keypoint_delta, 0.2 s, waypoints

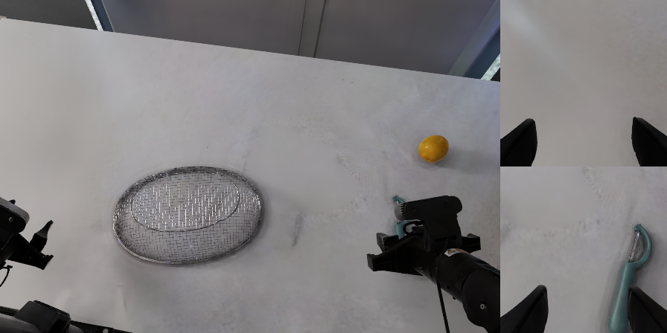R 247 597 213, -11 79 60, 98 -1 19, 56. L -409 647 268, 3 62 79, 81 44 -38, 70. Camera 732, 0 86 50, 100 0 0

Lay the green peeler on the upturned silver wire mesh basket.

R531503520536518491529520454 L499495502500503499498493505
